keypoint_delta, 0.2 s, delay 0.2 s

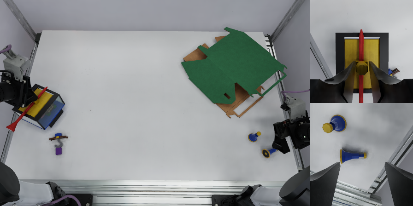R 466 777 210, -19 92 34, 92 4 39, 83. L -434 704 348, 27 75 60, 91 0 -41, 20. Camera 860, 0 91 42, 100 0 0

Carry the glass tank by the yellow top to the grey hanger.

R500500500496500498504501502 L500512510503482517540482504
